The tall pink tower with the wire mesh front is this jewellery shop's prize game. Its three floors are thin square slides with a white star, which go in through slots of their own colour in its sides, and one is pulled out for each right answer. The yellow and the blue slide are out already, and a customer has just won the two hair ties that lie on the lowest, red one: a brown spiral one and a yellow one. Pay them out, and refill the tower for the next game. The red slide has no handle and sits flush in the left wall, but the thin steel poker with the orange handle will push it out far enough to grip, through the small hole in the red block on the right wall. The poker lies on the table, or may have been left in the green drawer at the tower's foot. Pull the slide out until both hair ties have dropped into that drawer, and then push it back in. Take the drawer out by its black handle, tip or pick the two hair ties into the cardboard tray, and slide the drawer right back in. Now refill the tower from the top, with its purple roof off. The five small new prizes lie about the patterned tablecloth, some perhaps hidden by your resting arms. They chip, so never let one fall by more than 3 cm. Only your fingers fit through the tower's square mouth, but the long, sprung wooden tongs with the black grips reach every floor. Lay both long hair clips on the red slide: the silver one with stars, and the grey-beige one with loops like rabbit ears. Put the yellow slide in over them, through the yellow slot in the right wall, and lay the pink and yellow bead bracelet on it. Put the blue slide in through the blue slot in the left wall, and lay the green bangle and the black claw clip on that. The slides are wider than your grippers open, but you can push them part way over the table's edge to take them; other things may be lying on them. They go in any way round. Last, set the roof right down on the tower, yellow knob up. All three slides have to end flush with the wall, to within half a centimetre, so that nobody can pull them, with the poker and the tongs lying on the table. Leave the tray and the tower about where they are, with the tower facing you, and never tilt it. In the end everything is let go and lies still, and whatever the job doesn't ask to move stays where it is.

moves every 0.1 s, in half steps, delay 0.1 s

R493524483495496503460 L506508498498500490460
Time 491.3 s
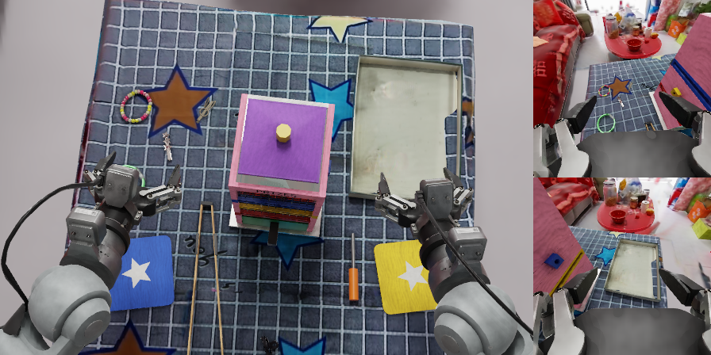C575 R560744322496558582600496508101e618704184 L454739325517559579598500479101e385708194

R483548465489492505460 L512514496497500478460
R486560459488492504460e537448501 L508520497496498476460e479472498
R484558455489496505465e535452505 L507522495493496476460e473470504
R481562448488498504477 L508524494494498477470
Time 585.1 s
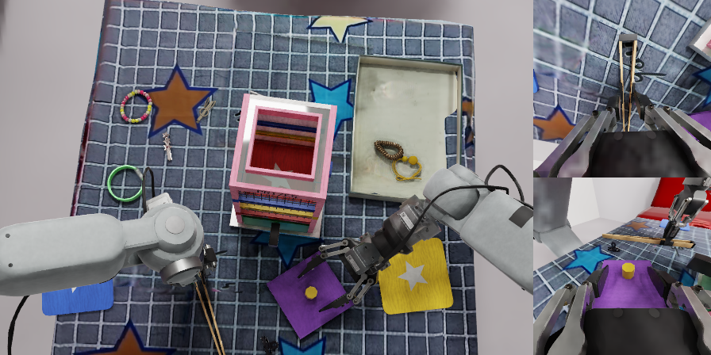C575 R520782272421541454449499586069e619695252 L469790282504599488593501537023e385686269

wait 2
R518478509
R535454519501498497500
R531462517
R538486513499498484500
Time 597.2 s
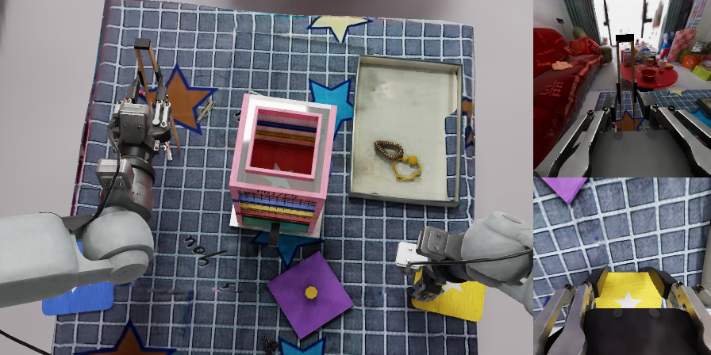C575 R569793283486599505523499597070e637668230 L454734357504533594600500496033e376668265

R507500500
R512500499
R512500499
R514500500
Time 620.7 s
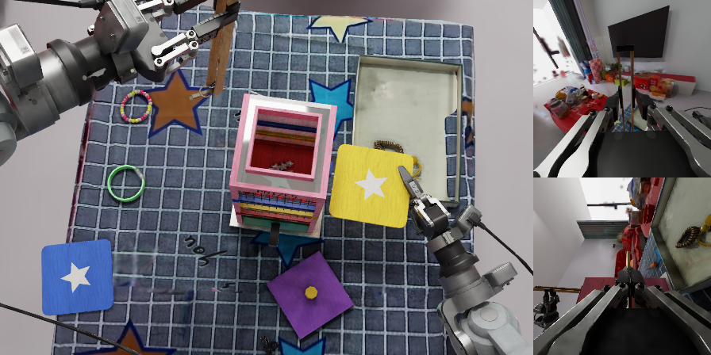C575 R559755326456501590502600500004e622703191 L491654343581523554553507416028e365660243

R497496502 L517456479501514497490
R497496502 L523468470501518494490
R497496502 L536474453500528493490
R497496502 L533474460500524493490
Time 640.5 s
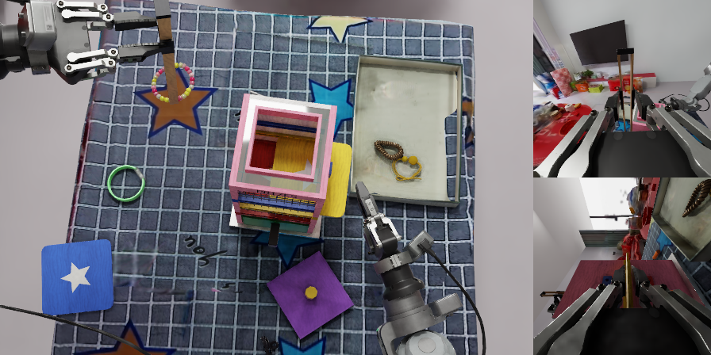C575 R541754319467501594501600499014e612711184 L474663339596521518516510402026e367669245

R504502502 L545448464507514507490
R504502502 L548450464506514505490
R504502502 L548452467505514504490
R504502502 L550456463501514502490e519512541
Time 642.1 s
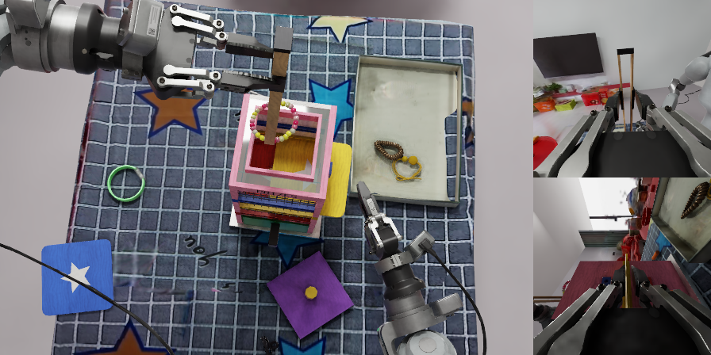C575 R541755319468502595501600499014e612711184 L505646320598515489489503401026e377673264

L511510492496504498490e498494501
L511512492496504498490e499492503
L509512496
L504506499
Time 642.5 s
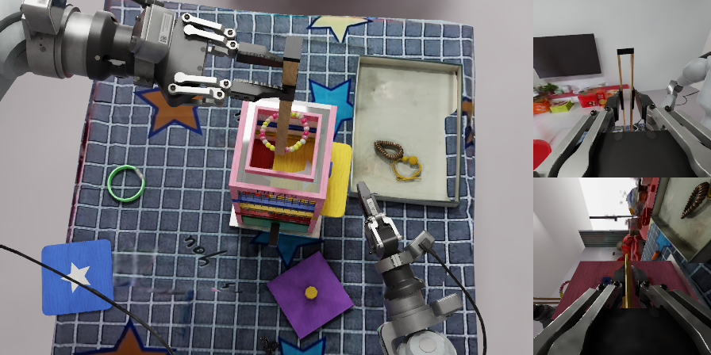C575 R541755319468502595501600499014e612711184 L507649318598513487487501401026e377673265

hold
hold
hold
R500500500500500500486
R500500500500500500486
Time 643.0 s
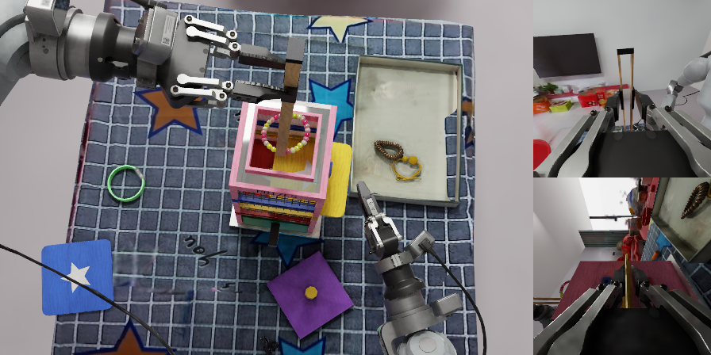C575 R541755319468502595501600499008e612711184 L508649318598513487486501401026e377673265

R500500500500500500492
hold
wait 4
R488500501
R477500502
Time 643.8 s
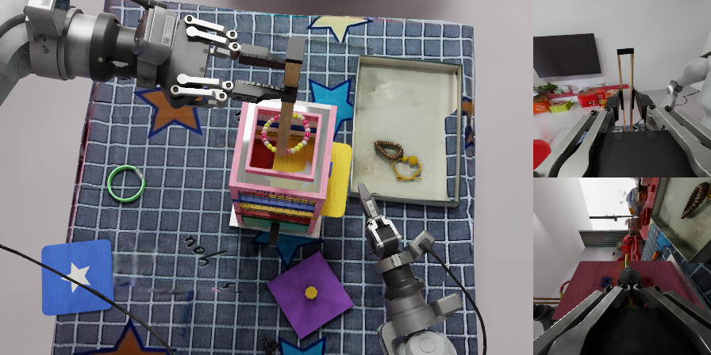C575 R541755319468502595502600499000e611711184 L508649318598513487486501401026e377673265

R465500502
R461498503
R459498504
R461498503
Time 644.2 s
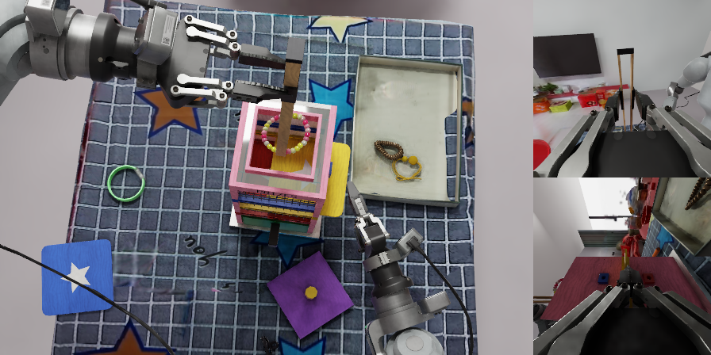C575 R535755320468502595502600499000e609714185 L508649318598513487486501401026e377673265

R474496501
R478498500
R477498502
R476498500
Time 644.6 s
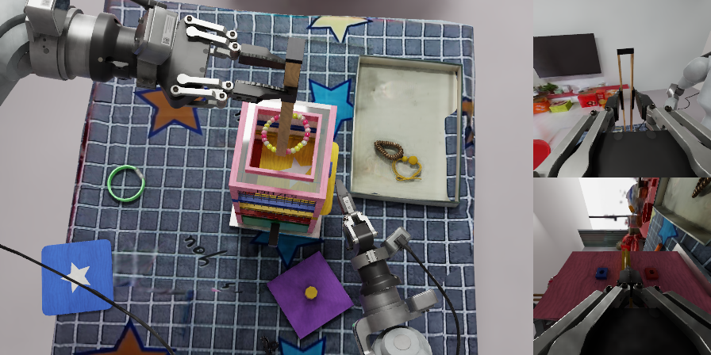C575 R531755321468502595502600499000e606717186 L508649318598513487486501401026e377673265

R480498499
R486500500
R486498500
R483500500
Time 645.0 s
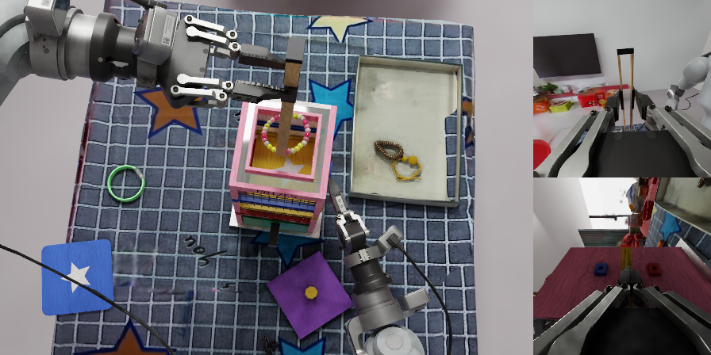C575 R529755321468502595502600499000e605718186 L508649318598513487486501401026e377673265

R482500498
R487500499
R493500500
R494500499
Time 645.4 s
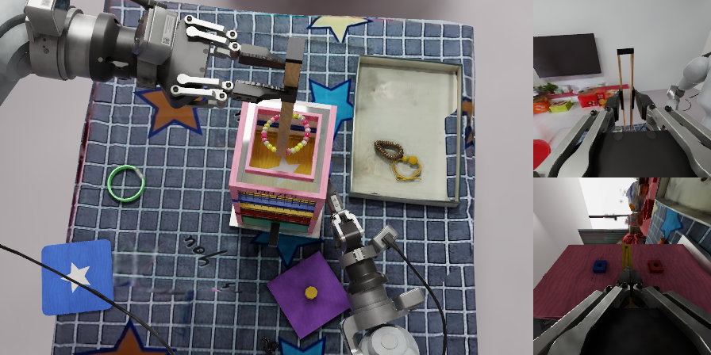C575 R527755322468502595502600499000e604719186 L508649318598513487486501401026e377674264

R495500496
R495500496
R496500498
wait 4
L500530500
L500558500
L499576498
L498574497
L499574498
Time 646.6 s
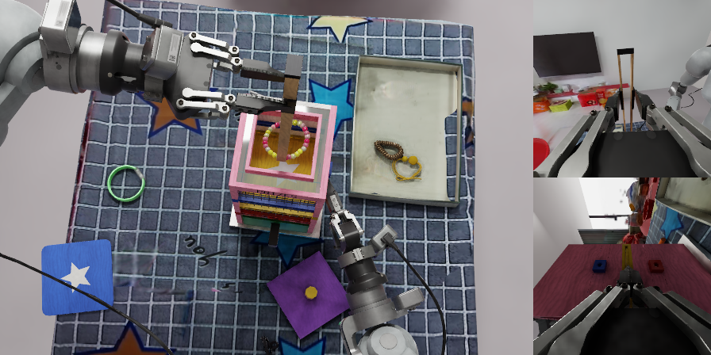C575 R527755322468502595502600499000e604719186 L508661318598512487487501401026e376677262

L500574500
L499574503
L499572503
L499568503e508532494
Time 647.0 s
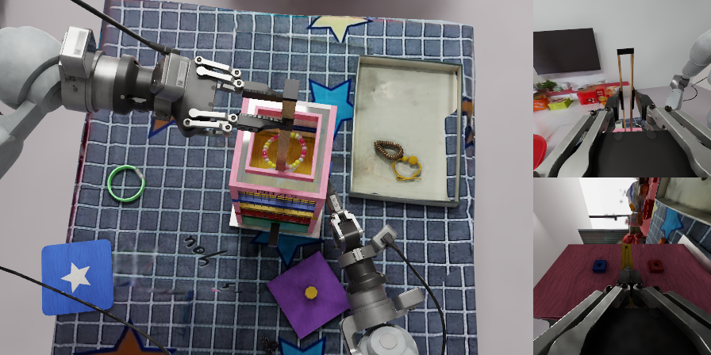C575 R527755322468502595502600499000e604719186 L508674319598513487487501401026e376680260

L499558503e509530496
L499542503
L499534503
L501530502
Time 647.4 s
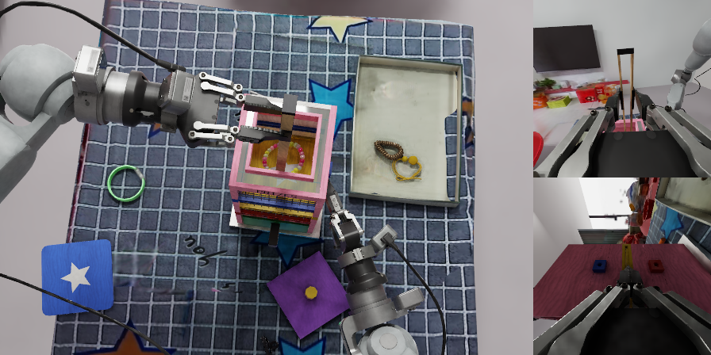C575 R527755322468502595502600499000e604719186 L508685319598513487487501401026e377684259

L500526500
L500520500
L500518500
L500516500
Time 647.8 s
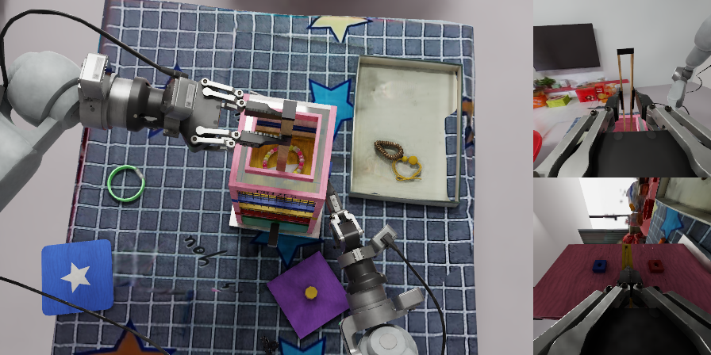C575 R526755322468502595502600499000e604719186 L508690319598513487487501401026e378686258

L500510500
L500510500
L499512498
L499512498
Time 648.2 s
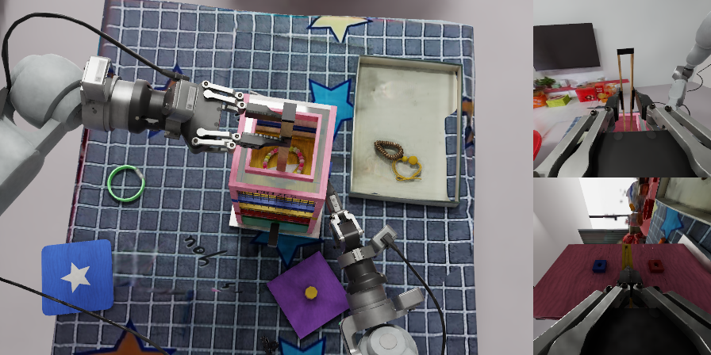C575 R526755322468502595502600499000e604719186 L508692319598513487487501401026e378687258

L500506500
hold
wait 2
L499502498500502500509
hold
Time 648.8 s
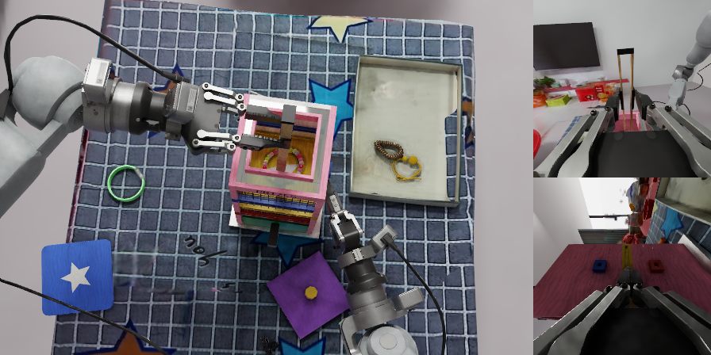C575 R526755321468502595502600499000e604719186 L508693319598513486486500401026e378687258

hold
hold
hold
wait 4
L501472502
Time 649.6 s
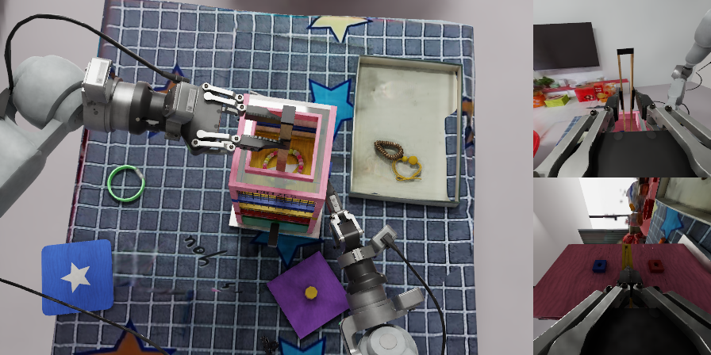C575 R526755321468502595502600499000e604719186 L508693319598513486486500401027e378686259

L501446502
L501420504
L500412510
L501404512
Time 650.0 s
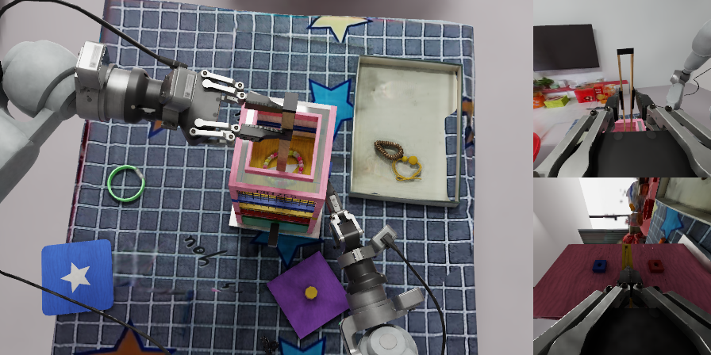C575 R526755321468502595502600499000e604719186 L508680320598513486486499401027e378684261

L502402510
L502394506
L501390502
L500388500e510480525
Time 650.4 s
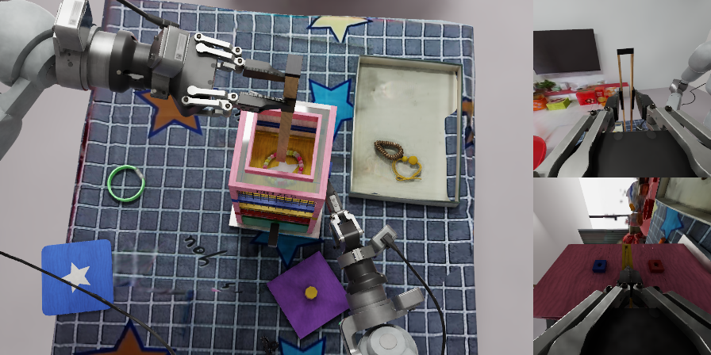C575 R526755321468502595502600499000e604719186 L508659322598513486486499401027e379679265

L501388497e512476528
L500430500
L499474503
hold
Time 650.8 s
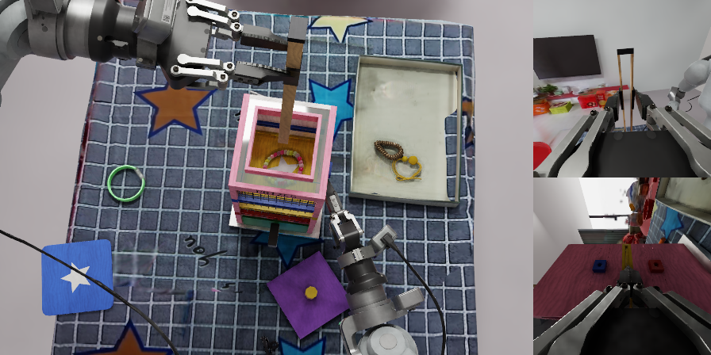C575 R526755321468502595502600499000e604719186 L508645321598513486485501401027e381675269

hold
hold
R522502480502498496540 L497500502494488502490
R545502459503498493540 L492500503491476504490
R554506462502500492540 L489502495495478506475
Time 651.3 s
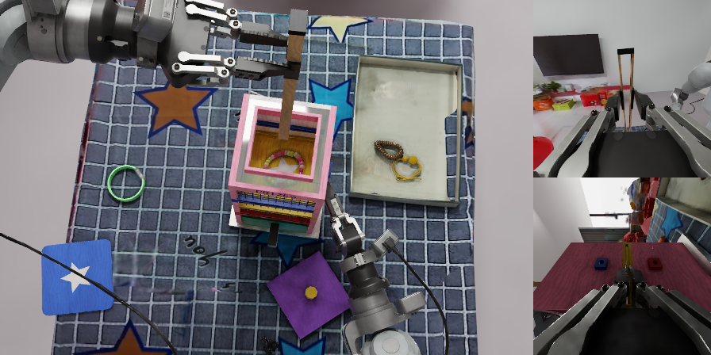C575 R528755318466501594503600500016e606717185 L508645323599513492492497400025e379674267

R539506468505498479524 L490502492493476507475e461468447
R520512466508492465511 L487500495489468508476e457458438
R512516465510490462500 L486508490488466511490
R509516467510492462500 L488510489488468511490
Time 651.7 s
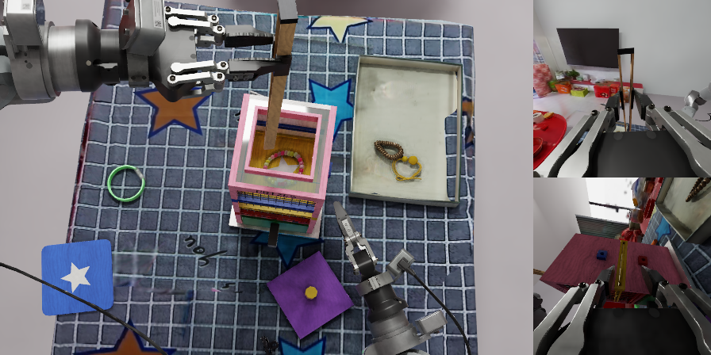C575 R531757308460504592523597506049e613709182 L504645324597519516518489402025e370668255

R508518465508492463500e518474490 L486514490488468511490
R508516465508490463500e514474485 L484516491488468511490e476460451
R513514469510492462500 L483522490486468512490e480458458
R512512472511492463500 L482524491486468515490
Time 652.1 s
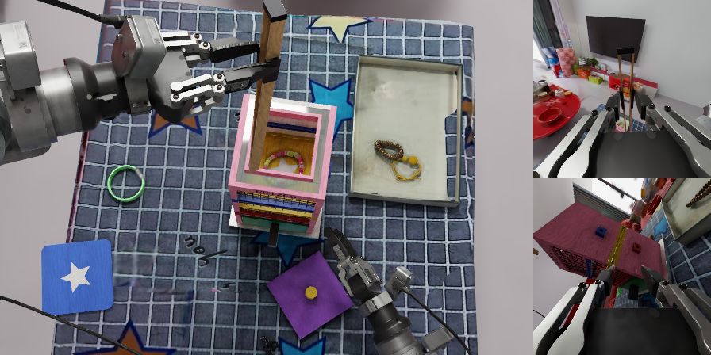C575 R529762300454510588545588513049e617704181 L501648323590527535540481410025e366663246

R507512468511492463500 L483530490486470515490
R507514468510492462500e505476479 L480532492486470515490
R504512468509492464500e501478470 L477540492483470514490
R509510472509492464500 L475546493483472514490
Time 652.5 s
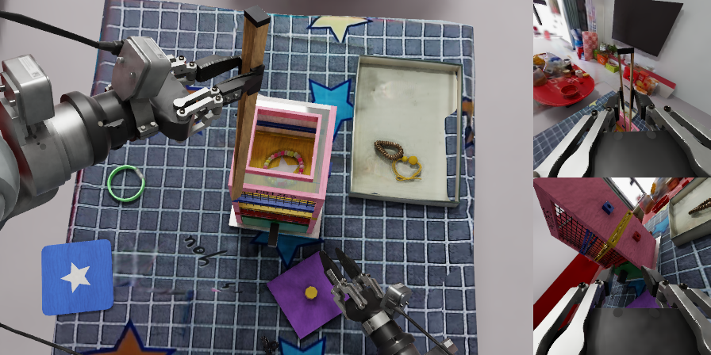C575 R527766290450518585568569525049e620698179 L495655323574543552565475428025e365659243

R511508473510492466500 L475556493481476515490e501482509
R509508474510492466500e501480477 L475560493480478514490e504482512
R507504485507496478500e489490471 L482540495487486509490
R511500492507498483500 L484544494487490509490
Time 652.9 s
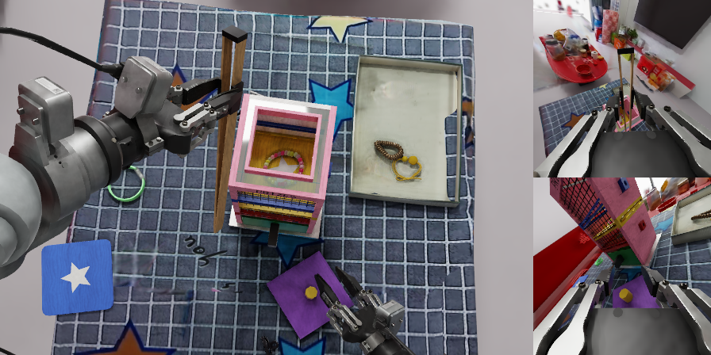C575 R526770282449525582579552533049e620694176 L490666322561556556577474443025e365657245

R510502490508496477500 L478560496484486511490
R509506484507496475500 L478568496481486511490
R507504485508494477500e494488477 L479568495482490510490
R507504485507494478500e493488476 L476568497482490510490
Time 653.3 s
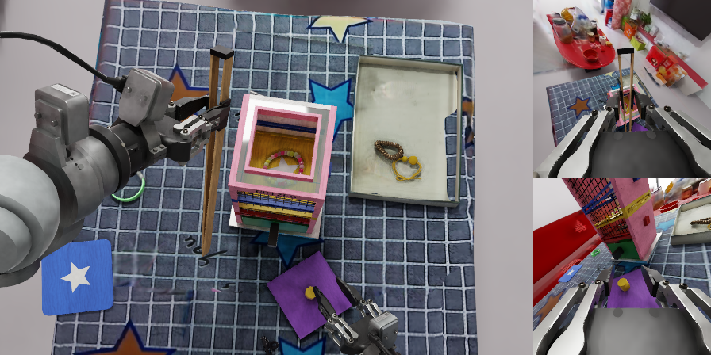C575 R525772277449530580584536540049e620692173 L485678321551567554585474453025e366657248

R511502488508496477500 L476572497480488509490
R509498496507498485500 L486548497487492506490
R509500496505498487500 L486550497487492506490
R509502492508496480500 L482562498483490507490
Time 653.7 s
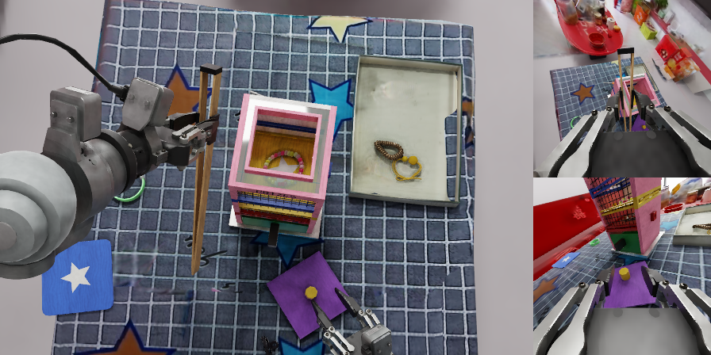C575 R525774273450534579586525544049e619690170 L481689321544575550589474461025e367658250

R507504485508494477500 L481574496480488509490e507498517
R508500494504498485500 L487550499487492506490e504494512
R507500495504498485500 L487548499487494506490
R505502489508494480500 L483560500483490507490
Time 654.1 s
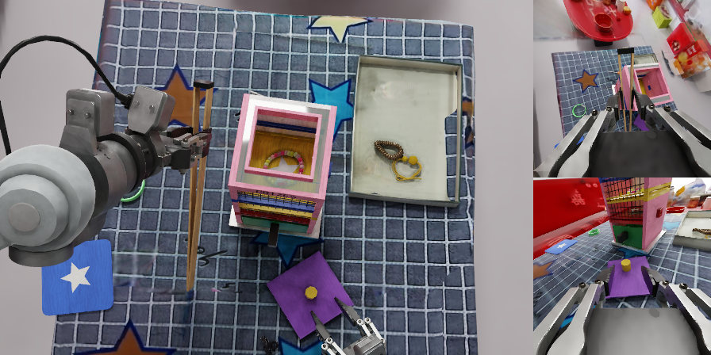C575 R525776268452539578587509549049e619688168 L477701321536583544592476471025e368658253

R504504485508494477500 L480574499481488508490
R504502492505498487500 L487550499489492505490
R504494502 L489552498487492506490
R507494510 L484564499483490507490
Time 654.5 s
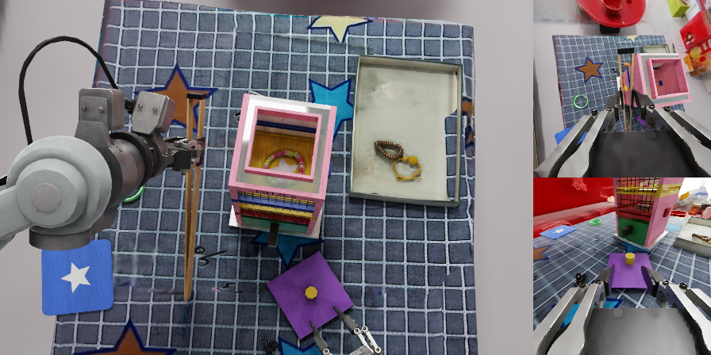C575 R525778265453542578586499552049e619687167 L475712321529588538595477479025e370660256

R508494511 L483576497480490506490
R508494511 L487550499489494505490
R508494511 L490550500489492505490
R508494511 L488564501485490506490
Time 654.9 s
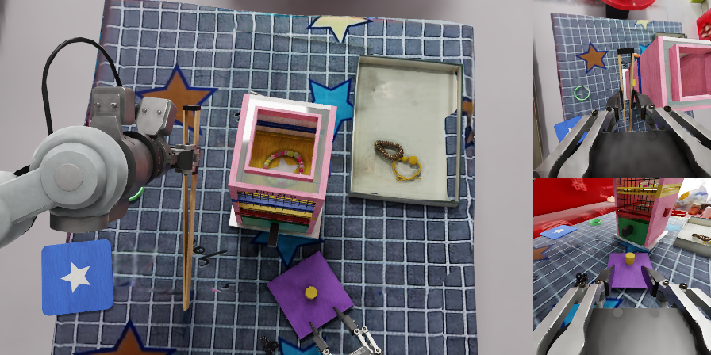C575 R524778265453542578586499552049e619687167 L472724321523593530597480488025e372662260

R508494511 L484576499481490508490e515506526
R507496510 L487550499487492506490e510496518
R505498507 L488548501489492505490
R503498505 L490562502486490505490
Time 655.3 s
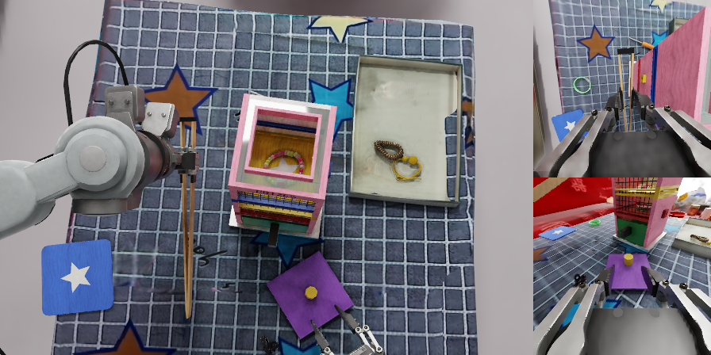C575 R525777266454542578586499551049e619687167 L470736321517596522598483495025e375664265

R502498503 L486576500483490507490
R502498503 L489550498489494505490
R502498503 L490550500489492505490
R502498503 L488564501485490506490
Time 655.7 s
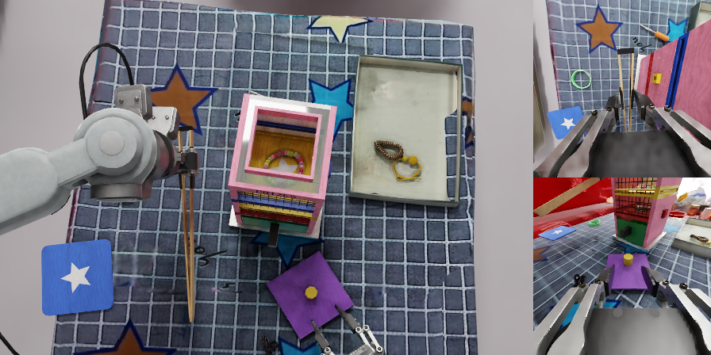C575 R525777266454542578586499551049e619687167 L468747321513598514599487502025e378667269

R502498503 L484578499480488506490
L486550500487492506490
L487550499489492505490
L490562500486490505490
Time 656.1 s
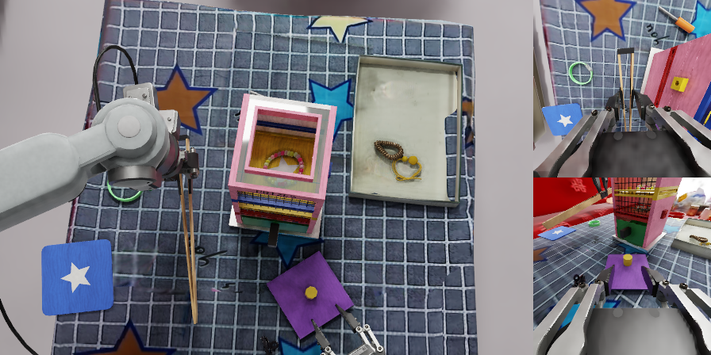C575 R525777266454541578586499551049e619687167 L466758322508600505599492509025e382671273

L486578497481488508490e528520527
L490552500489492505490e521510520
L488550501491494504490
L488560501486492505490
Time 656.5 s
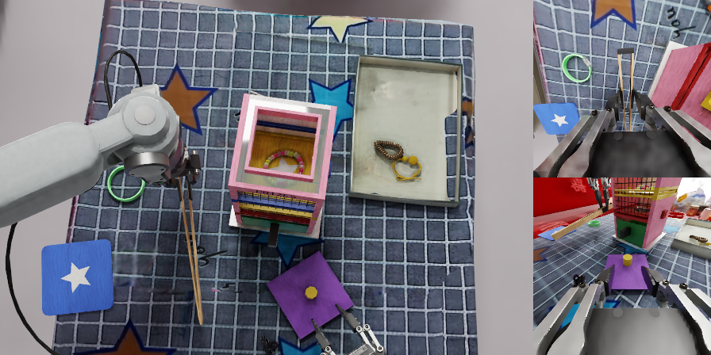C575 R525777266454541579586499551049e619687167 L464770322504600496599496516025e387674277

L489566498485492506490
L490546500491494504490
L493536500497496502490
L497534499
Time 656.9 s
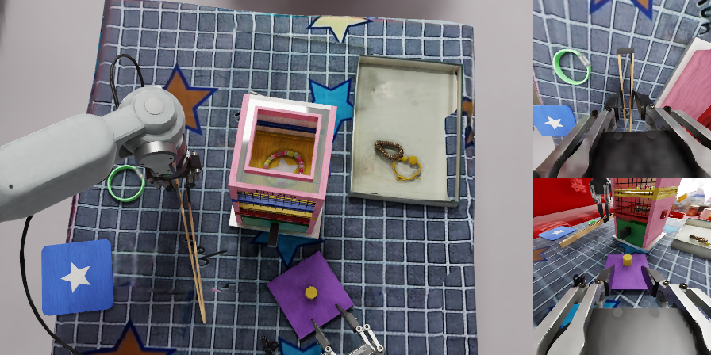C575 R525777266454541579586499551049e619687167 L462779322502599490598500520025e390678279

L499534496496498501490
L499528496
L499522498
L498518497
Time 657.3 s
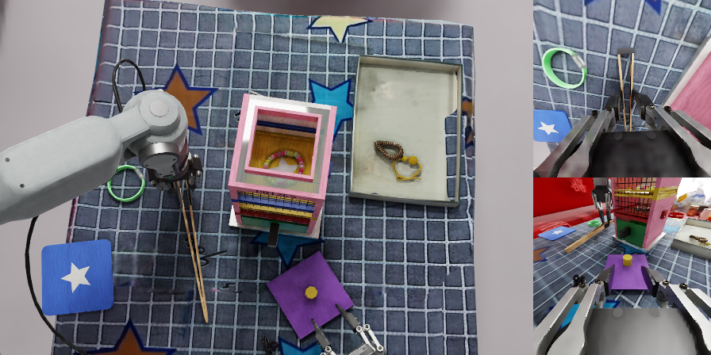C575 R525777266454541579586499551049e619687167 L462785322502599488598501521025e392680280

L498516497e504518495
L499516496e504518495
L502518496
L502512499
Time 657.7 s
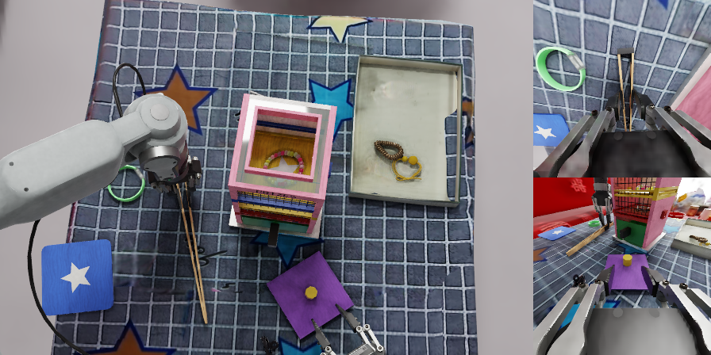C575 R525777266454541579586499551049e619687167 L462788322501599488598501521025e392682279

L501506497
hold
hold
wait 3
R489508515 L501502497500500500532
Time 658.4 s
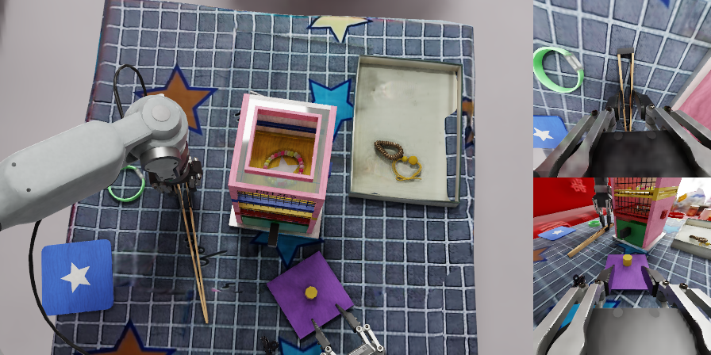C575 R525777266454541579586499551049e618688167 L462789322501599488598501521025e393683279

R480516531 L501502497500500500532
R474522535 L500500500500500500526
R474524533 L498500501500500500508
R479520526 L498470504
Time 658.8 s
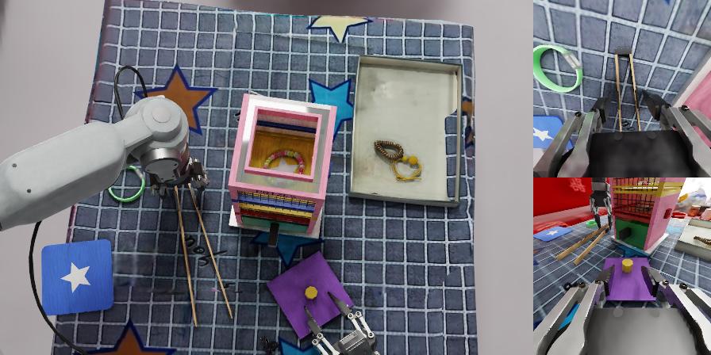C575 R522779272454541579586498551049e615693167 L462789321502599488598501521054e393683279

R485516520 L498440504
R490512510 L499444513
R493508500 L488458504516496491500
R495506496 L473462489527490486500
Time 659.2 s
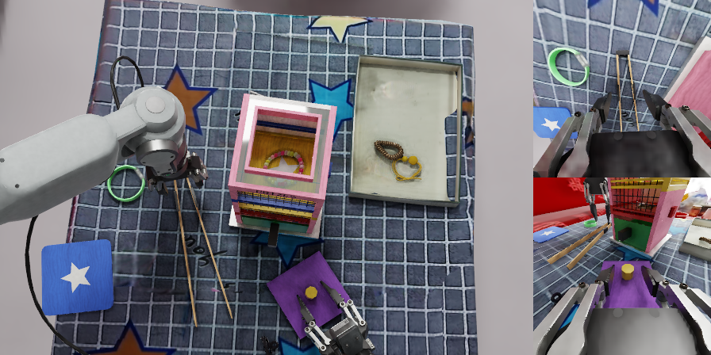C575 R519781277454541579586498551049e613698168 L461780323504600492598498522055e387679275

R497506495 L467474474530488484500
R497506495 L475484471531492481500
R497504495 L470492465528492481500
R497504495 L469492466529490482500e443478393
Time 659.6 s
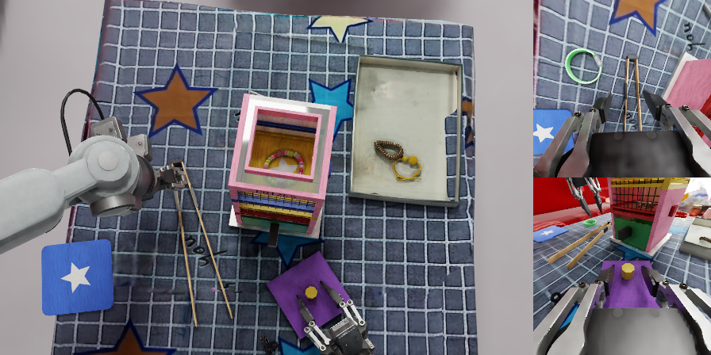C575 R519782277454541579586498551049e612699168 L455777320515598514595482527055e374674259

R497504495 L466494465529488482500e451472395
R497504495 L464494466528488481500
R497504495 L447496466523490481500
R497504495 L435500462522490482500
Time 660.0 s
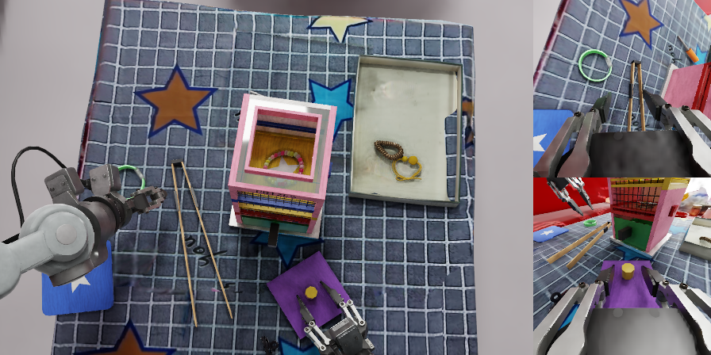C575 R519782277454541579586498551049e612699168 L448775315527589537588462527055e365667239

R498504497 L446502474515492490500
L447506476504494492500
L438500487504496488500
L415504486502494489500
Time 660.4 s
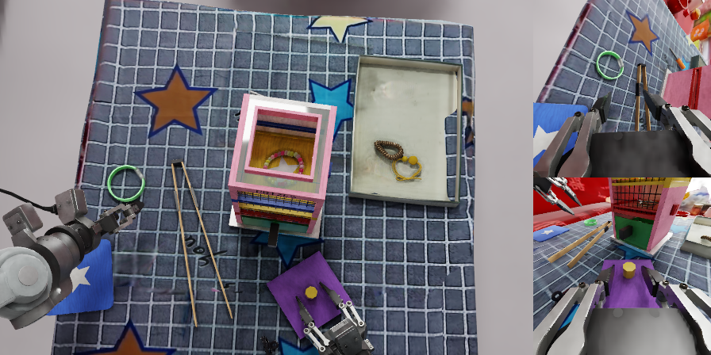C575 R519782276454541579586499551049e612699168 L438774310535581547582450527055e362658227

L440506491501496494500
L442506494496498498500
L436502496492500496500
L413502502492498496500
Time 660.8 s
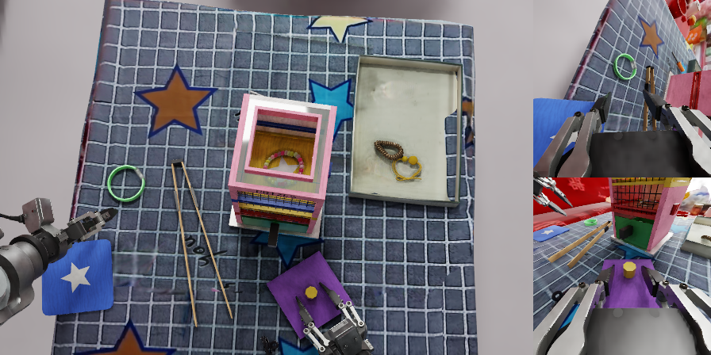C575 R519782276454541579586499551049e612699168 L426775307539580546579445529055e361652221

L441498507
L440500505494500499500
L436500503487502495500
L411502508486500497500
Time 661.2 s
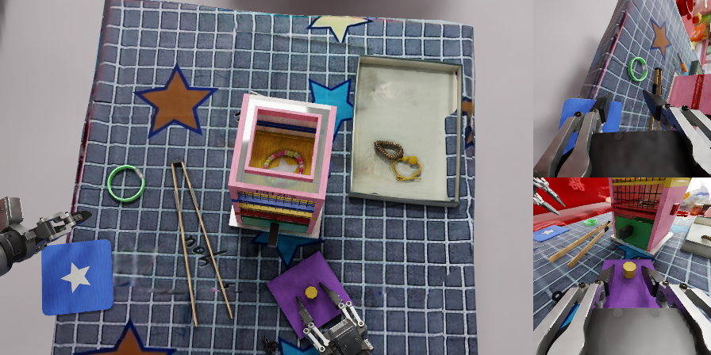C575 R519782276454541579586499551049e612699168 L415776306543581539577444531055e361649218

L439498513
L440502505495498496500
L436504496492500491500
L416510498490498492500
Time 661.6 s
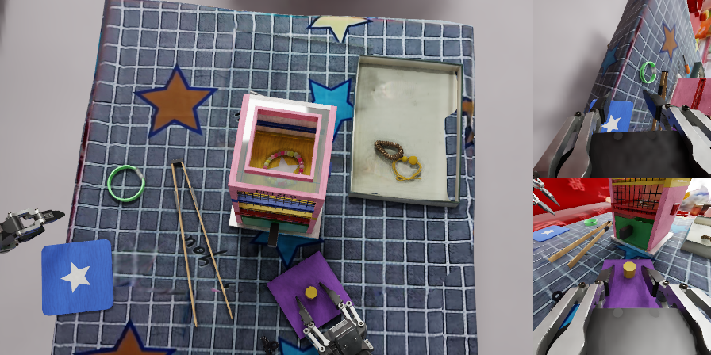C575 R519782276454541579586499551049e612699168 L403776305547582533575443535055e361649218

L443506503495498496500
L447510493502492489500
L448516475507486475500
L447524469503488486500
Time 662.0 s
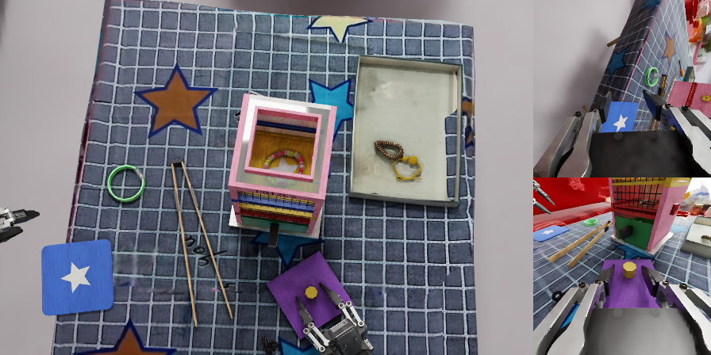C575 R519782276454541579586499551049e612699168 L392778304556575536565434538055e361650220

L464526469506486488500
L483518475518482477500
L485532454517482479500
L490532454518480480500
